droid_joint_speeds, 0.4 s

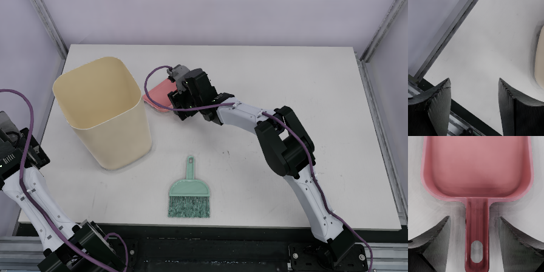R joints 40 140 106 -2 -5 -3, 478 110 38, 57 58 -59, 71 -70 0, 54. L joints 46 55 48 -40 6 5, 192 482 177, 55 42 -72, 61 -79 1, 55. Camera -173 12 956, 50 2 -87, 2 -100 -1

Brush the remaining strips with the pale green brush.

[0.00, -0.01, 0.01, -0.02, 0.00, 0.00, 0.43, 0.00, 0.00, 0.00, 0.00, 0.00, 0.00, 0.43]
